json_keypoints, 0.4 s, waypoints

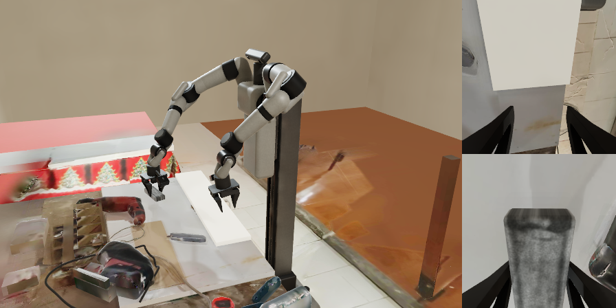R 505 -37 59, -1 -1 -100, 97 26 -1, 47. L 302 337 134, -18 0 -98, -98 0 18, 47. Base. Camera 764 1612 836, -33 -88 -34, -94 35 0
{"right": {"points": [505.5, -36.1, 178.5, 472.6, -45.9, 58.8, 536.9, -28.5, 58.3]}, "left": {"points": [323.5, 337.3, 251.9, 269.1, 337.2, 139.7, 335.5, 336.9, 127.8]}, "base": [0.0, 0.0, 0.000]}

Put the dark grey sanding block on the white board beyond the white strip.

{"right": {"points": [557.6, -166.6, 174.6, 528.0, -170.1, 54.5, 587.7, -163.4, 54.7]}, "left": {"points": [323.4, 337.5, 251.9, 269.2, 337.2, 139.7, 335.3, 337.1, 127.8]}, "base": [0.0, 0.0, -0.001]}
